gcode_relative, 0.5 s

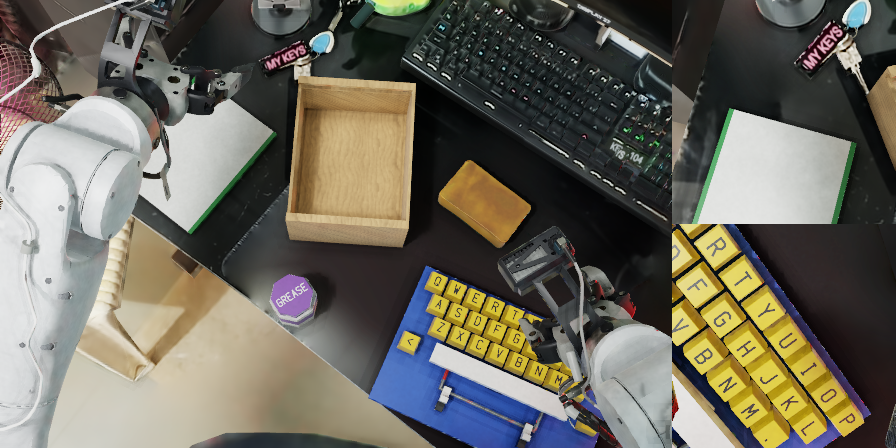R 378 -210 165, 44 21 -87, 64 -75 14, 81. L 563 225 272, 82 -15 -55, -18 -98 0, 120. Camera 186 4 1079, 25 4 -97, 17 -98 0

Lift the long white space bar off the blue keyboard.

T1 G91 G1 X-34.9 Y16.8 Z-34.5 A-7.2 B10.7 C13.3 S58.2
